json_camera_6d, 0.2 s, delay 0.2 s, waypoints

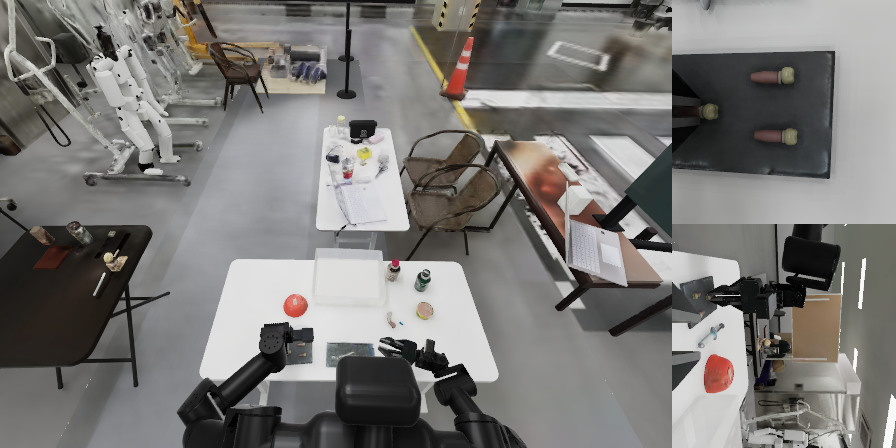R 175 455 1101, -95 -27 17, 31 -70 64, 23. L -213 524 1197, -2 67 74, 10 74 -67, 8. Camera 1263, 2 -68 -74
{"right": {"position": [0.175, 0.455, 1.101], "rotation": [0.049, -0.663, -0.747, 0.314, -0.700, 0.642], "gripper": 0.023}, "left": {"position": [-0.213, 0.524, 1.197], "rotation": [0.995, -0.065, 0.081, 0.102, 0.737, -0.668], "gripper": 0.008}}

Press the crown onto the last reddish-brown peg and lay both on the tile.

{"right": {"position": [0.175, 0.455, 1.101], "rotation": [0.048, -0.664, -0.747, 0.313, -0.700, 0.642], "gripper": 0.024}, "left": {"position": [-0.210, 0.523, 1.198], "rotation": [0.994, -0.070, 0.085, 0.109, 0.739, -0.665], "gripper": 0.000}}
